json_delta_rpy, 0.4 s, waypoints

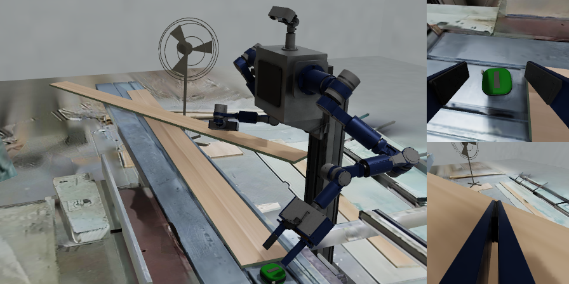R 17 -629 42, -48 -77 -42, -85 53 0, 0. L 375 651 93, 76 9 -64, 13 -99 0, 86. Camera 950 1673 865, -32 -88 -34, -94 35 0

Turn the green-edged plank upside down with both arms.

{"right": {"position": {"x": 42.1, "y": 17.3, "z": -0.9}, "rotation": {"roll": 1.1, "pitch": -0.5, "yaw": 1.0}}, "left": {"position": {"x": 0.2, "y": -0.1, "z": 0.1}}}
